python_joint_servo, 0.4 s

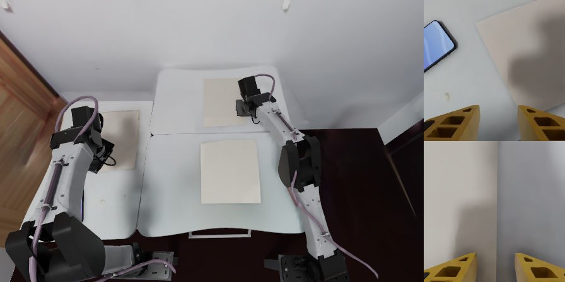R joints 20 153 137 -43 10 14, 602 -89 19, 53 2 -85, 4 -100 1, 29. L joints 17 89 72 -58 -20 -51, 298 425 145, 15 40 -90, 94 -34 0, 30. Camera 29 35 802, 47 2 -88, 3 -100 -1
right.servo_j([0.345, 2.673, 2.391, -0.753, 0.171, 0.250])
right.gripper.move(0.029)
left.servo_j([0.289, 1.547, 1.259, -1.011, -0.347, -0.883])
left.gripper.move(0.030)

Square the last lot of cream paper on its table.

right.servo_j([0.323, 2.320, 2.023, -0.731, 0.160, 0.242])
right.gripper.move(0.030)
